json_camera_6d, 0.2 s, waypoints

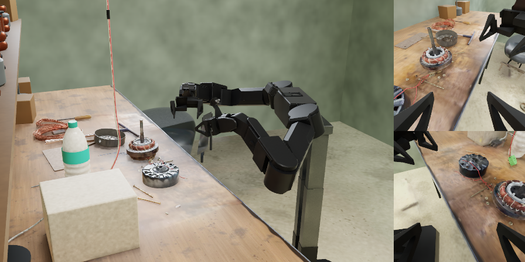R -49 -66 1954, -6 75 -66, -100 -2 6, 99. L 24 -18 1782, -76 10 64, 60 -27 75, 70. Base. Camera 756, 0 -94 -34
{"right": {"position": [-0.049, -0.066, 1.954], "rotation": [-0.033, -0.666, -0.745, -0.998, -0.019, 0.062], "gripper": 0.099}, "left": {"position": [0.024, -0.018, 1.782], "rotation": [-0.251, -0.957, -0.145, 0.602, -0.272, 0.751], "gripper": 0.070}, "base": [0.000, 0.000, 0.000]}

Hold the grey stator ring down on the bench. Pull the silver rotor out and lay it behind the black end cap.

{"right": {"position": [-0.049, -0.066, 1.954], "rotation": [-0.033, -0.666, -0.745, -0.998, -0.019, 0.061], "gripper": 0.099}, "left": {"position": [0.024, -0.018, 1.782], "rotation": [-0.251, -0.957, -0.146, 0.601, -0.272, 0.751], "gripper": 0.070}, "base": [0.009, 0.004, -0.007]}
